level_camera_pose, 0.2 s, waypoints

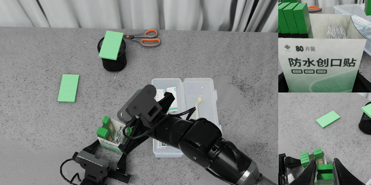R -41 645 267, -64 59 50, 63 2 78, 19. L -97 826 243, 37 21 90, 92 1 -38, 76. Camera 859, -2 89 45, 100 2 0
R490661317436559550563502578019 L476707311537521590592501462076

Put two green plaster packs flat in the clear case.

R495660318447557563577502564014 L476707311537521590592501462074
